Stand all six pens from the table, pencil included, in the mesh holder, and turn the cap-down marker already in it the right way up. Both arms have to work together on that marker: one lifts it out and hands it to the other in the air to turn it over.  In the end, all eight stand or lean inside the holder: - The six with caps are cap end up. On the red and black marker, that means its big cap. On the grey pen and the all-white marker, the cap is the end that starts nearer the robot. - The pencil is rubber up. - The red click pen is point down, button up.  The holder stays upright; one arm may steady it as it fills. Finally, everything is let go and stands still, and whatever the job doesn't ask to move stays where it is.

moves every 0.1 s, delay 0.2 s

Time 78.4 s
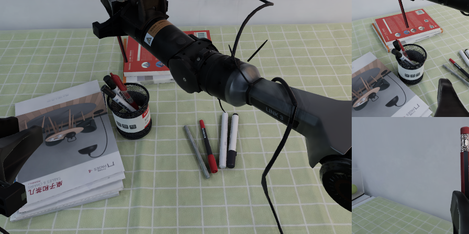C553 R467571372433493574574508567006 L459565295537543582591499460026

R503519489
R505519491
R505521491
R505522490
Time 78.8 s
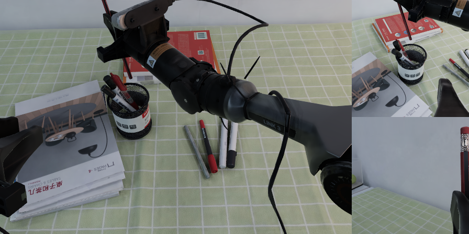C553 R468580368433494574574506567006 L459565295537543582591499460026

R505523490
R505524490
R504525491
R504526492
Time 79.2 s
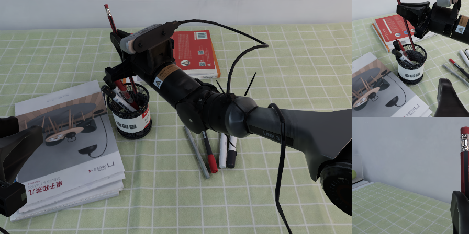C553 R470588365433493574574506567006 L459565295537543582591499460026

R503526493
R503525493
R503524493
R503523493
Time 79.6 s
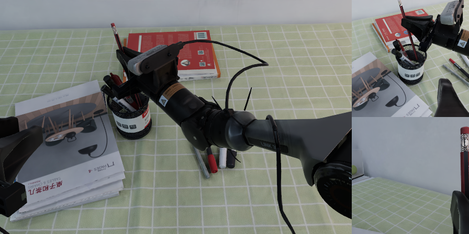C553 R471596363433492574574506567006 L459565295537543582591499460026

R503522494
R502521494
R501514496
R500508497
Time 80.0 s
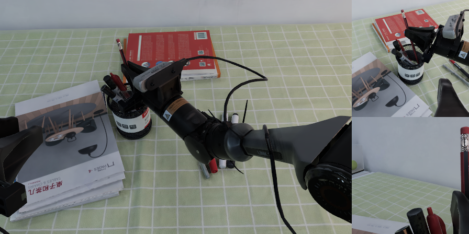C553 R472602361433492574574506567006 L459565295537543582591499460026

R500503499
hold
R500502500500500500514
R500502500500500500512
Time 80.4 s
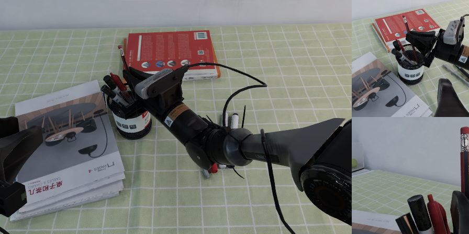C553 R473604360433492574574506567006 L459565295537543582591499460026

R500503500499500500507
R499503500
R499503500
R500503500
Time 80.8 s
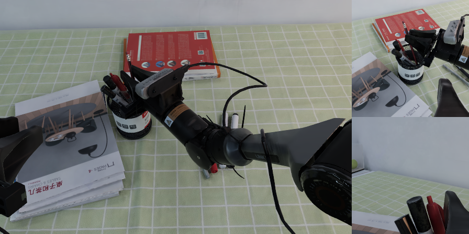C553 R473604360433491574574506567018 L459565295537543582591499460026

R505496494
R509489489
R514484484
R514480483
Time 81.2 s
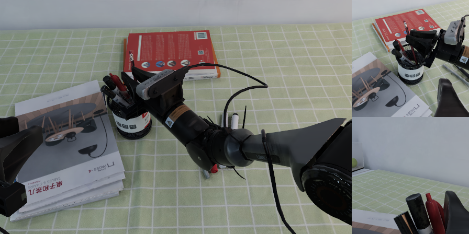C553 R474604359433494574574506567018 L459565295537543582591499460026

R511484486
R510492488
R509497489
R509499490
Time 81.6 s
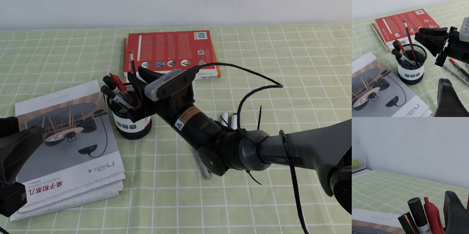C553 R478599354433493574574506567018 L459565295537543582591499460026

R507499492
R506498492
R506497493
R506497493
